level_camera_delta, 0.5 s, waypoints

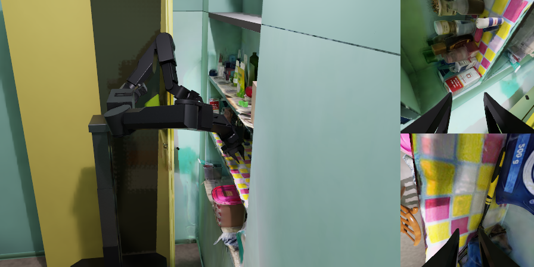R 185 695 1555, 47 88 8, 85 -47 25, 24. L 1 562 1980, 63 57 53, -53 81 -25, 41. Camera 758, 0 34 94, 100 0 0

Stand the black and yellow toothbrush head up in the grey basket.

R531513488507520502501 L500500500500500500501
